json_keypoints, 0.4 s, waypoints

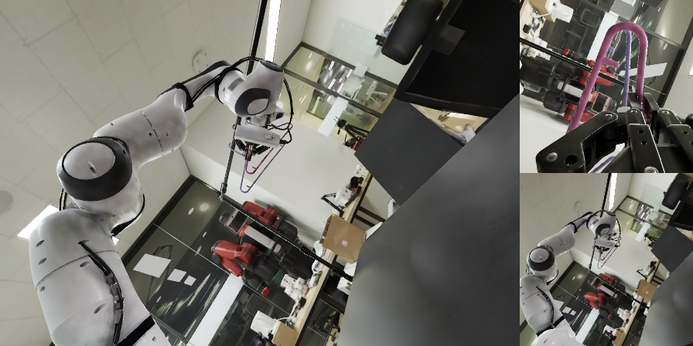R 667 142 614, 1 100 -1, -38 2 92, 6. Camera 21 -480 378, 68 71 19, 47 -23 -85
{"arm": {"points": [665.1, 22.4, 615.4, 671.8, 142.2, 602.0, 661.7, 142.6, 626.2]}}

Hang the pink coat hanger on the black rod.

{"arm": {"points": [664.9, 22.3, 614.1, 676.2, 142.0, 589.1, 656.6, 142.6, 637.2]}}
